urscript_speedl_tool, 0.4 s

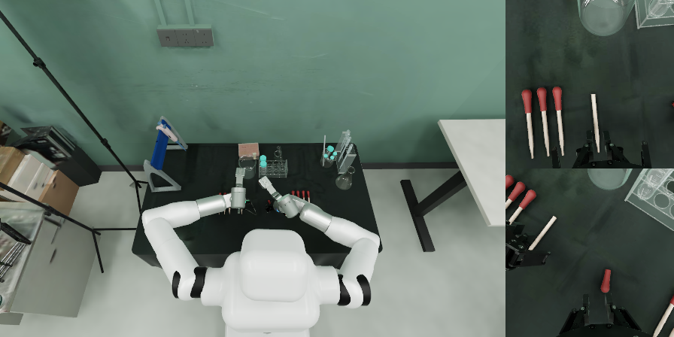R 74 1215 540, -24 88 42, 80 -6 59, 22. L -69 1224 559, 0 94 35, 100 0 1, 15. Camera 1283, -1 85 53, 100 1 0

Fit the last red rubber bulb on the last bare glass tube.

speedl(in_tool([-0.006, 0.023, 0.016, -0.07, -0.27, 0.41]), a=5) # right
rq_move(177) # right
speedl(in_tool([0.000, -0.002, 0.001, 0.00, -0.01, 0.00]), a=5) # left
rq_move(199) # left
